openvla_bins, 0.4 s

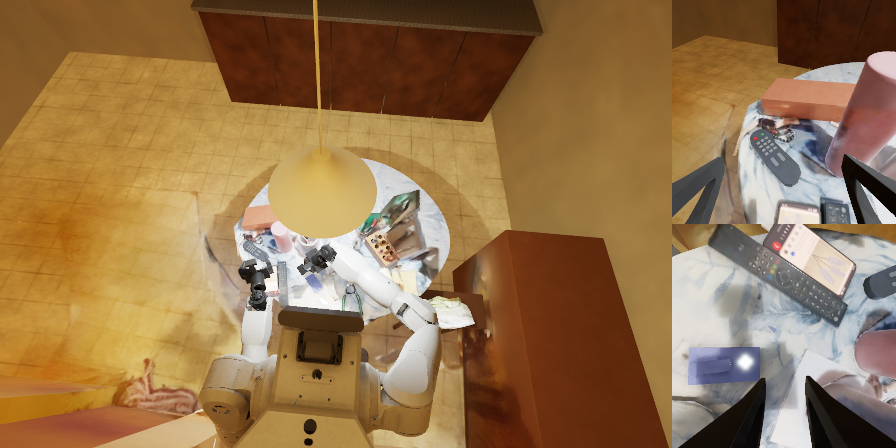R -131 199 1404, -52 44 73, -55 -83 10, 30. L -352 157 1322, -26 -67 69, 96 -25 13, 89. Camera 1480, 2 -43 -90

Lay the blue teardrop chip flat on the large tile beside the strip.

114 141 138 144 144 77 85 128 128 128 128 128 129 253
